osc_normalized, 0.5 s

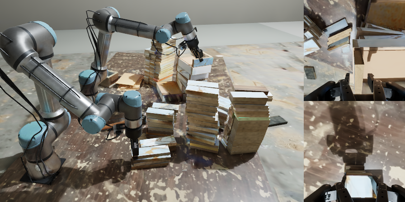R 427 -218 72, -1 0 -100, -31 95 0, 56. L 735 432 329, 42 26 -87, -48 88 3, 44. Camera 613 -978 819, -12 85 -51, 99 14 0

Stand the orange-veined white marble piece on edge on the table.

[0.000, 0.003, 0.140, 0.000, 0.000, 0.000, 0.64, -0.024, -0.011, 0.148, 0.000, 0.000, 0.000, -0.01]
